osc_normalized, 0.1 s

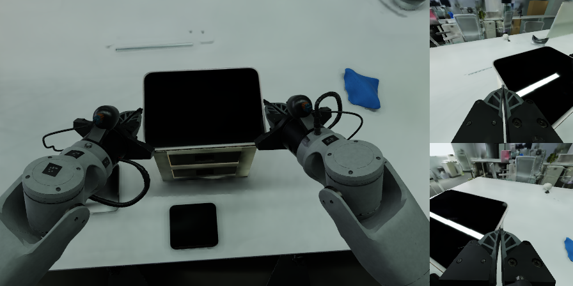R 563 -124 216, 78 33 -54, 39 -92 0, 0. L 557 127 217, 77 -35 -53, -41 -91 -1, 0. Camera 216 10 879, 38 -4 -93, -5 -100 2

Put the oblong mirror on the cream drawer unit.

[0.001, -0.001, -0.010, 0.001, -0.003, 0.007, 1.00, 0.002, -0.001, -0.016, -0.001, -0.002, -0.005, 1.00]
